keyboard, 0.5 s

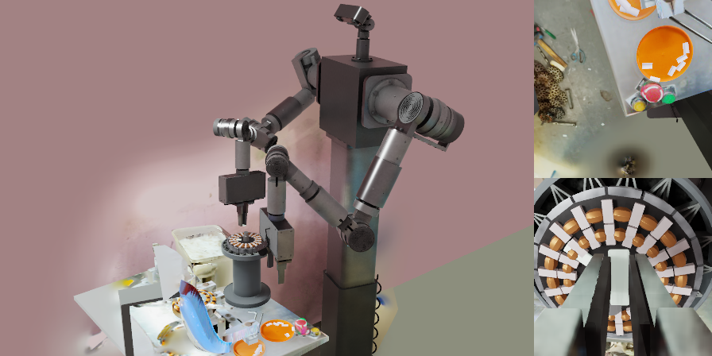R -79 761 1680, -1 99 -12, 81 8 58, 7. L 23 762 1361, -1 100 2, -32 -2 95, 80. Camera 1015, 0 34 94, 100 0 0

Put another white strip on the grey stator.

R> d1 f13 s1 x7
